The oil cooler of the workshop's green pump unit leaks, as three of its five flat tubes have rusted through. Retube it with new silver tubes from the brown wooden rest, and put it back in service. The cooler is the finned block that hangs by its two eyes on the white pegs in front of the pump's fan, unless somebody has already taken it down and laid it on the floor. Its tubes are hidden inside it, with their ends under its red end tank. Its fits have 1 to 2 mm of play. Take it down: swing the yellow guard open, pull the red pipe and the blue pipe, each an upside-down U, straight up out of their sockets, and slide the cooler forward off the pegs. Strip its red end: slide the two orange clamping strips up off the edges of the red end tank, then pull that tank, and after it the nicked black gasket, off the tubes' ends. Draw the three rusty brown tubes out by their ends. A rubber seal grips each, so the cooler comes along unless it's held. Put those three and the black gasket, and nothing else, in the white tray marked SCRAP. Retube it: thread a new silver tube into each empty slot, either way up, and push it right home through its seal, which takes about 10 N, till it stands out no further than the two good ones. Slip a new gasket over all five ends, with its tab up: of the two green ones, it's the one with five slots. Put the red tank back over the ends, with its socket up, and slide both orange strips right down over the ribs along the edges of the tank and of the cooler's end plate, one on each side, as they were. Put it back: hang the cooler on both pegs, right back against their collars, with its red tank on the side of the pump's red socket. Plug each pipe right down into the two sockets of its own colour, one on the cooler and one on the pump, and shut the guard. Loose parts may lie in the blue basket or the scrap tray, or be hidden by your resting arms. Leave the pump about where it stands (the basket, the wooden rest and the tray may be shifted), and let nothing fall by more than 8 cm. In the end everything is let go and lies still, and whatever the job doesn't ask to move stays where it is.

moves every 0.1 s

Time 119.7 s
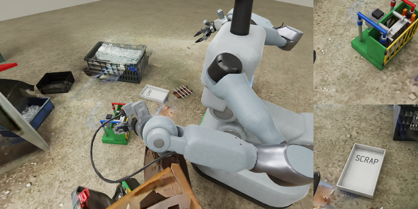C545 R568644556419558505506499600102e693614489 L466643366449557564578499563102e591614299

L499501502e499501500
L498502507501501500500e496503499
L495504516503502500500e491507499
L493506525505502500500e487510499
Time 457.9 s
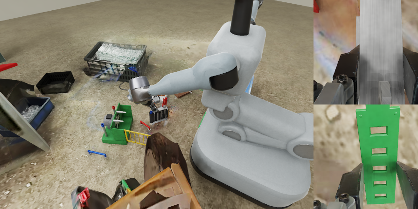C545 R596733517481596480428500569029e651580547 L506753475551583523540501408029e483629394

R487502494498503502490 L510500502
R488502495499503502490 L510500502
R488503495498503503490 L510499502
R487504494498503503490 L510499502
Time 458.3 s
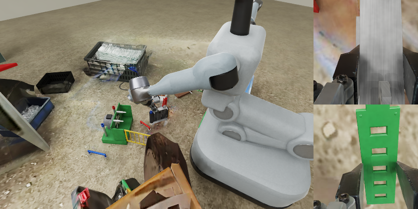C545 R591734514477595478431500572029e651583547 L506753475551583523540501408029e483629394

R487505495498503503490 L510499502
R487505495498503503490 L510499502
R487504496498503503490 L510500502
R486504495498503504490 L510499502
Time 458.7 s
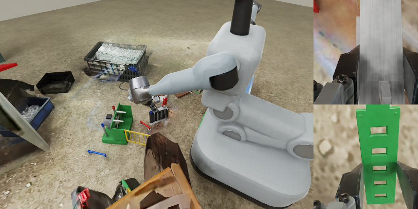C545 R586736511472593476434499575029e652588547 L506753475551583523540501408029e483629394

R486504495498503504490 L510499502
R490504495498502503490 L510499502
R490505495498502503490 L510499502
R489506495497503503490 L510500502
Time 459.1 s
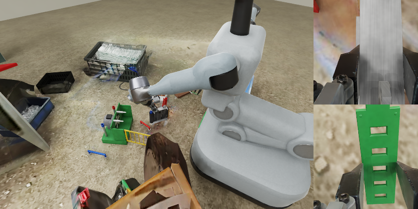C545 R582737509467591474436498576029e652591547 L506753475551583523540501408029e483629394

R488506495497503504490 L510499502
R488506496498502504490 L510499502
R489506495497502504490 L510499502
R488506494497503504490 L510499502
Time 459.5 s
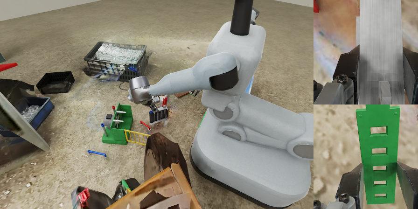C545 R575739506460587471439498579029e652597547 L506753475551583523540501408029e483629394

R489507495498503503490 L510500502
R494504496 L510500502
R494504497498502503490 L510499502
R491505496497502504490 L510499502
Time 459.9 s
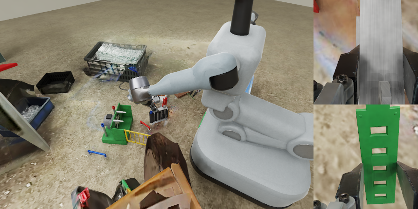C545 R571740505455584470441497580029e652601547 L506753475551583523540501408029e483629394

R491508494497502504490 L510499502
R491508494497503504490 L510500502
R492508494497503503490 L510499502
R492508494497502503490 L510499502
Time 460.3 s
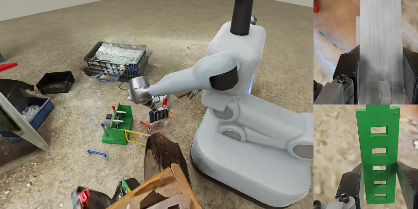C545 R566743502449580468443497582029e652607546 L506753475551583523540501408029e483629394

R492507495498502503490 L510499502
R492507495498502503490 L510500502
R492507494497502504490 L510500502
R491508494497502504490 L510499502
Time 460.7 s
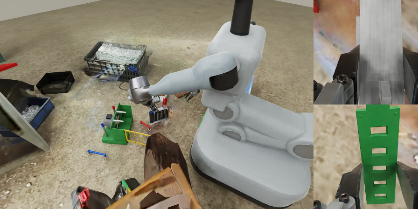C545 R561745500444575466446497584029e652613545 L506753475551583523540501408029e483629394

R492509495497502504490 L510499502
R491508494497503504490 L510499502
R492508495498503504490e495513498 L510500502
R493507494498502503490e495511499 L510500502
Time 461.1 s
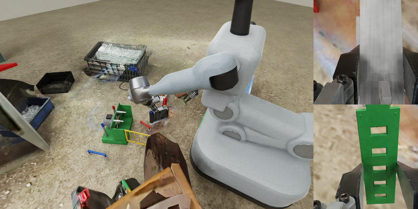C545 R557747497438571465448497586029e651618543 L506753475551583523540501408029e483629394

R492507495498502503490 L510499502
R489506495497502504490 L510499502
R490508495497502504490 L510500502
R490508495497502504490 L510500502
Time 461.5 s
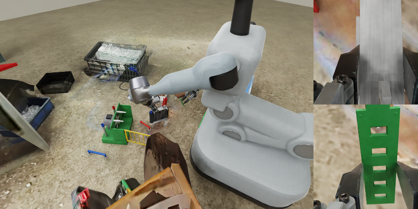C545 R553749495434566464451497587029e650624542 L506753475551583523540501408029e483629394

R490508495497503504490 L510499502
R490508495498503504490 L510499502
R492507496498502503490 L510499502
R492507496498502503490 L510499502
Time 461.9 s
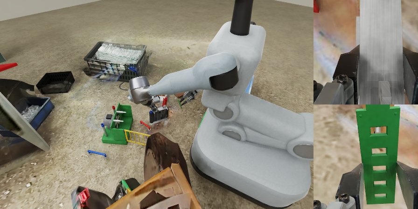C545 R547751492428560464454498589029e649631539 L506753475551583523540501408029e483629394

R490507496497502504490 L510500502
R489507495497502504490 L510500502
R490508496498502504490 L510499502
R488507496498503504490 L510499502
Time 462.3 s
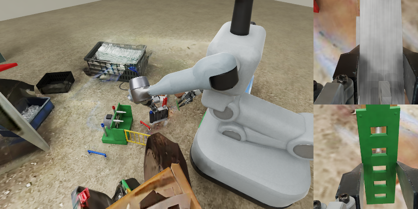C545 R543754489424554463456499590029e647637536 L506753475551583523540501408029e483629394

R488507496497503504490 L510499502
R491506497498502504490 L510500502
R491507498498502504490 L510500502
R491506498498502504490 L510499502
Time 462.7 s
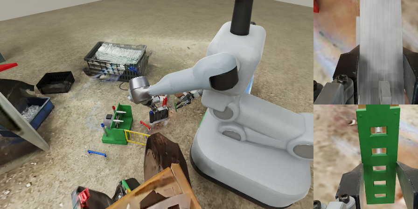C545 R538756487420547464459500591029e645643532 L506753475551583523540501408029e483629394

R491506497498501503490 L510499502
R492506498498501503490 L510499502
R492505499498502503490 L510500502
R494505499499502503490 L510500502
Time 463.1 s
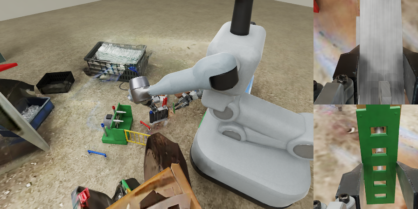C545 R535757486417543464460500592029e643648529 L506753475551583523540501408029e483629394

R494504499499501503490 L510499502
R495504499499500503490 L510499502
R495504500499500503490e501511488 L510499502
R496504500e502511487 L510500502
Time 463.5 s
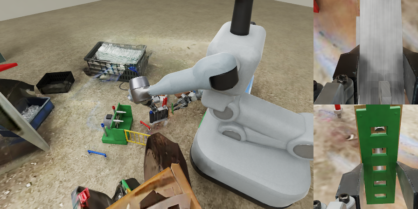C545 R532758485415538463460500592029e642652526 L506753475551583523540501408029e483629394

R498504500499501502490 L510500502
R498504499 L510499502
R499505499499500501490 L510499502
R498503499499500502490 L510499502
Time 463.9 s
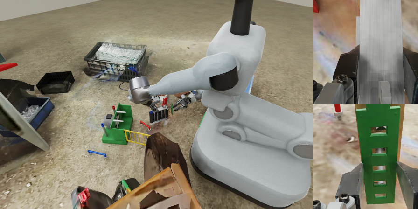C545 R531759484414535463460500592029e642655522 L506753475551583523540501408029e483629394

R496503500499501502490e501509488 L510500502
R496503499499501502490e502509487 L510500502
R498503499 L510499502
R499504499499500501490 L510499502
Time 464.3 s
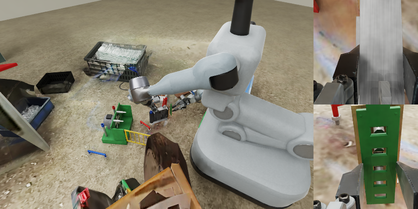C545 R529759484413532463461500592029e642658519 L506753475551583523540501408029e483629394

R499503499 L510499502
R497502500e502506490 L510500502
R497501500e504506489 L510500502
L510499502
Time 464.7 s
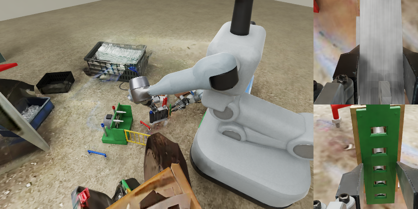C545 R527760483413531462461500592029e642660516 L506753475551583523540501408029e483629394

R501502500 L510499502
R502502499 L510499502
R502502499 L510500502
R502502499 L510500502
R502502499 L510499502
R502502499 L510499502
R502501499 L510499502
R502501499 L510500502
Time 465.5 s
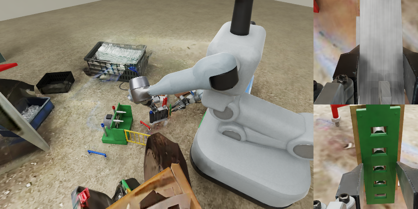C545 R527760483413531463461501592029e642660516 L506753475551583523540501408029e483629394

L510500502
L510499502
L510499502
L510500502
R501501501500500502490 L510500502
R502503501499500503490 L510499502
R502504502 L510499502
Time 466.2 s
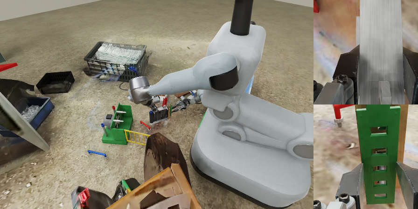C545 R528761483412529462460501592029e641661514 L506753475551583523540501408029e483629394

R499502503 L510500502
R498499502e502503494 L510500502
R498499501e502503494 L510499502
L510499502
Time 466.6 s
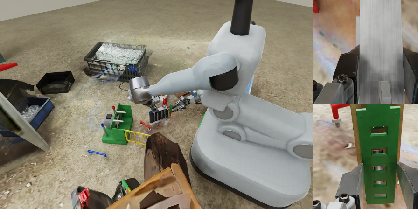C545 R528761484412529462461500592029e642662513 L506753475551583523540501408029e483629394

L510500502
L510500502
L510499502
L510499502
L510500502
L510500502
L510499502
L510499502
L510500502
R498500499 L510500502
R497500499 L510499502
R496500499 L510499502
R495499499e501505491 L510500502
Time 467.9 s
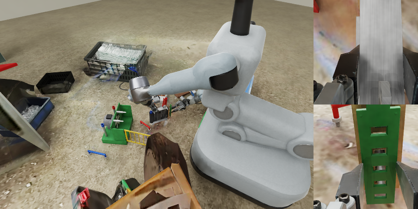C545 R527761483412529462461501592029e642662512 L506753475551583523540501408029e483629394

R494499499e501506489 L510500502
R495499500 L510499502
R497499500 L510499502
L510500502
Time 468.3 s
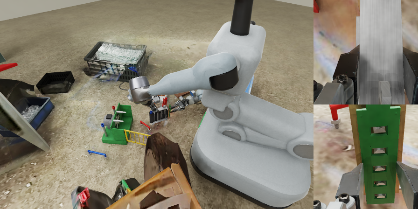C545 R526761483412529462461501592029e642663510 L506753475551583523540501408029e483629394

L510500502
L510499502
L510499502
L510500502
L510500502
L510499502
L510499502
L510500502
L510500502
L510499502
L510499502
R498500499 L510500502
R496500498 L510500502
R495500498 L510499502
R495500497e499505490 L510499502
R495501497e500506489 L510500502
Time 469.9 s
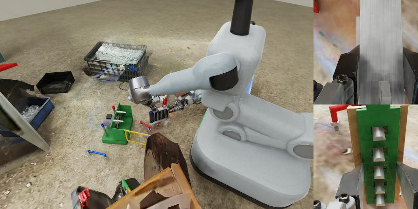C545 R523761482412529462460500592029e641664508 L506753475551583523540501408029e483629394

R497502498 L510500502
R500502499499501501516 L510499502
R500501499499500501516 L510499502
R500500499500500500514 L510500502
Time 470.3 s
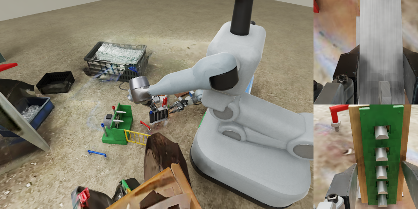C545 R523761481412528462460500592040e641665507 L506753475551583523540501408029e483629394

R499500501500501500505 L510500502
L510499502
L510499502
L510500502
L510500502
L510499502
L510499502
L510500502
L510500502
L510499502
L510499502
L510500502
L510500502
L510499502
L510499502
L510500502
L510500502
R505498502 L510499502
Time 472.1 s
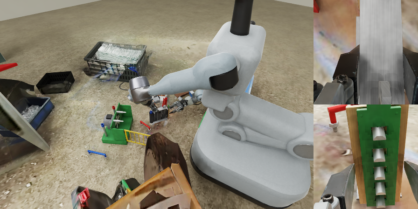C545 R523761482412528463461500592044e641665507 L506753475551583523540501408029e483629394

R510496505 L510499502
R514496509 L510500502
R513495511501500499500 L510500502
R512495509 L510499502
